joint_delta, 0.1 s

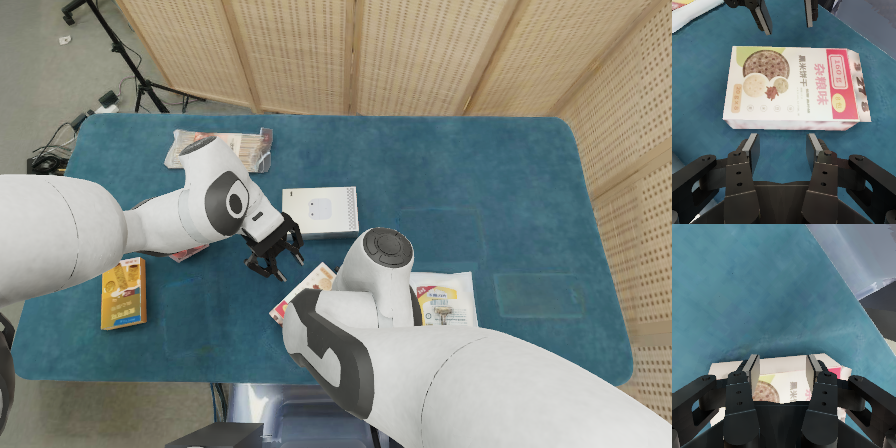R joints 19 3 12 -155 31 152 91, 319 -28 75, -17 20 -97, -70 66 26, 42. L joints 23 25 -34 -129 -17 128 91, 428 82 72, -40 -38 -83, -73 69 3, 43. Camera 223 -28 847, 37 1 -93, 2 -100 0

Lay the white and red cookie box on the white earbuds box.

R504478507474528521491499 L512482489473487519522499
